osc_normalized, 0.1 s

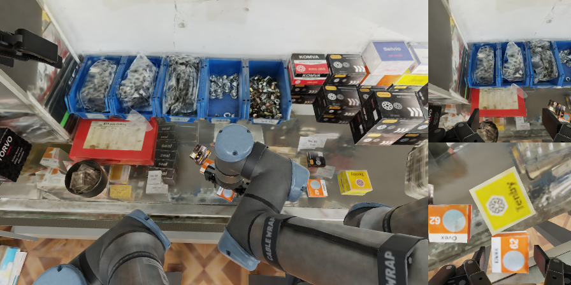R 281 -38 18, 0 0 -100, -40 -92 0, 71. L 376 321 432, 48 -3 -87, -4 -100 1, 88. Camera 58 -10 734, 48 2 -88, 3 -100 -1

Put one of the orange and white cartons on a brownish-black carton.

[0.000, -0.001, 0.005, 0.000, -0.001, 0.004, 0.31, 0.000, 0.000, 0.000, 0.000, 0.000, 0.000, -1.00]
